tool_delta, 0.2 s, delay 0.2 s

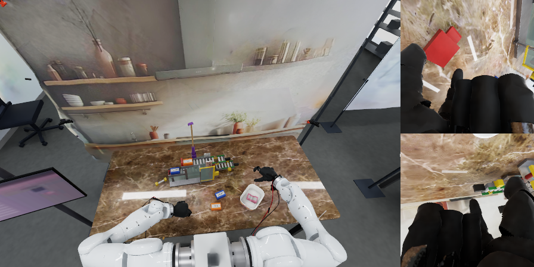R 354 1092 573, -81 58 10, -12 0 -99, 51, tips -7 -107 213, 5 -178 200, -24 -127 100, -12 -129 91, 9 -120 82. L -140 1202 393, -7 97 25, 96 0 29, 54, tips -40 110 206, -24 173 201, -28 125 101, -16 122 93, 2 118 86. Camera 1237, -2 75 66, 100 2 0

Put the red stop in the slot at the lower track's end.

R500500500500500500503t500500500i500500500 L496500523500499499462t512507499i507488496
